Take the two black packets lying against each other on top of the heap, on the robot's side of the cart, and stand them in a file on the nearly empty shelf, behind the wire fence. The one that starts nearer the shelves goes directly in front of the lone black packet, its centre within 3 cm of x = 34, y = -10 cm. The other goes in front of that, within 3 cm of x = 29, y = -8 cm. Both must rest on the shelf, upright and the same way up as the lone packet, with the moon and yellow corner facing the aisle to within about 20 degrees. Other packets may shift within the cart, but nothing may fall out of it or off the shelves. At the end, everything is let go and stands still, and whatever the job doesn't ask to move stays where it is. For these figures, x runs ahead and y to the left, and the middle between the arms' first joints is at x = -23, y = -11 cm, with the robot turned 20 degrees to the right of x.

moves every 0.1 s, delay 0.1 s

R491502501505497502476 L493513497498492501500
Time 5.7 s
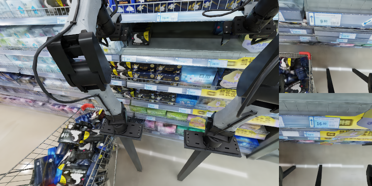C547 R589564367512587548598498479098 L467567393509589545598499481098

R481504502510494505476 L486525494495485502500
R465505504519489509487 L475545488493473504500
R453500508528485511500 L466551486494463507500
R445497513534481513500 L460557485496457509500
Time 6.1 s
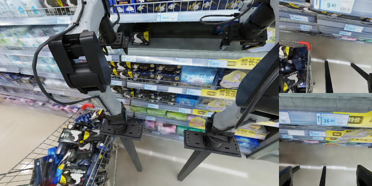C547 R584569365505584553599504484075 L464580389502594535600500495098

R443494517537480515500 L456557489497454510500
R443491521538480516500 L454559491499452511500
R442489521539480516500 L453559492499452512500
R442486520540480516500 L453561491500452513500
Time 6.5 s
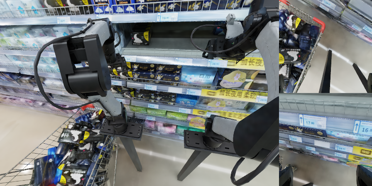C547 R565576366480562576597522508075 L451605381479596517591513540098

R443482519540480517500 L453564490499453514500
R444479517541480517500 L453565486499454514500
R444476516541481517500 L454564485500454515500
R446473513542482517500 L454563483502455517500
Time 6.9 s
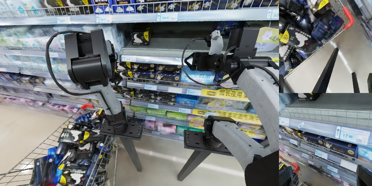C547 R547582369455532583588530535075 L439629374466594495563527573098

R449468510542483517500 L455563482502456518500
R462462508538487515500 L455564480504457519500
R472460506534491513500 L455565479505458520500
R485458502527496510500 L455565478507460522500
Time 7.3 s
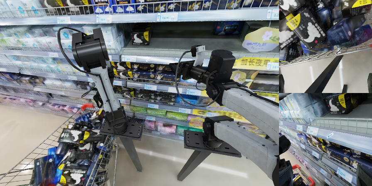C547 R533585372440508579577531555075 L429649366461589477528536589098

R494460498521498507500 L456566478508462523500
R500465497516501505500 L459563475505467520500
R501475497511501503500 L461560472501471515500
R501482498508501503500 L467545478498479510500
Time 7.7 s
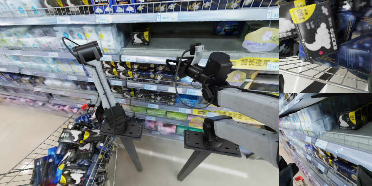C547 R530579373437493577574527562075 L418675353462583459484538591098

R501486498506501502500 L472532486497485507500
R501489498505501502500 L482514494497493506500
R500495499 L491504494496497504500
R500499500 L496498493496499503500
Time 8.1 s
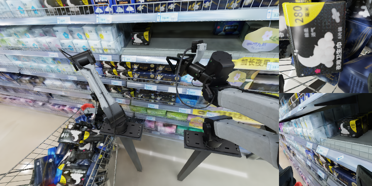C547 R530575372437488577573525563075 L412684351464582455471536589098

R500502500 L498497493495499502500
R500504501 L498497493495499502500
R500504501 L499497493495499502500
R500503501 L500498492495499501500
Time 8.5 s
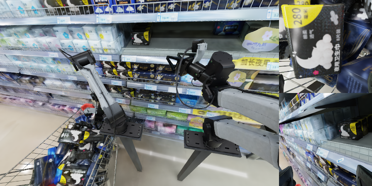C547 R530575372438487577574524563075 L411684352463581455470535589098

R500502501 L502498492495500500500
R500502501 L503499492496500499500
L503499494497500499500
L502499496
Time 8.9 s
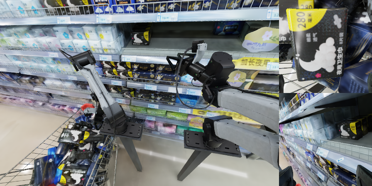C547 R530575372438487577574524563075 L411683350462579453469537588098

L502500498
hold
hold
hold
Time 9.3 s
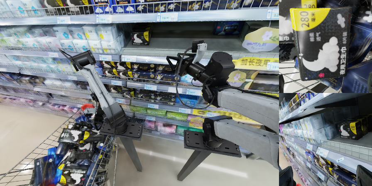C547 R530575372438487577574524563075 L411683350462579452470539587098

hold
L498506497499499499500
L495513493498497498500
L493519489497496496500
L491522485496495496500
L492520486497496496500
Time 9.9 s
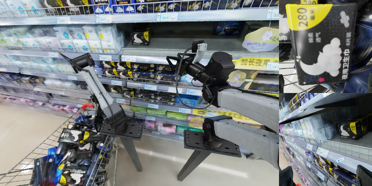C547 R530575372438487577574524563075 L410688347466578448467541585098

L493519488497497495500
L492517490497498495500
L492517491498499495500
L494515490497499495500
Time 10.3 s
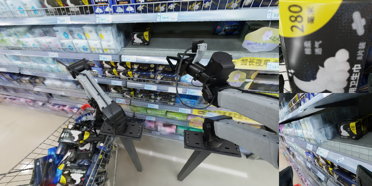C547 R530575372438487577574524563075 L407694343472578444463545581098

L497513489497500495500
L498509493498501496500
L499504496499502497500
L499501499499502498500
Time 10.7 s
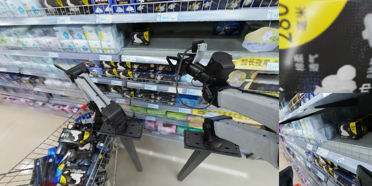C547 R530575372438487577574524563075 L406698340476577441463548579098

hold
hold
hold
hold
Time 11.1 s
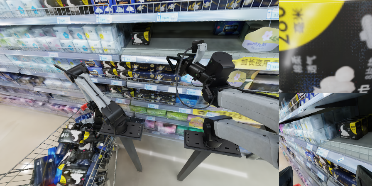C547 R530575372438487577574524563075 L406698340475577442463548579098

hold
hold
hold
hold
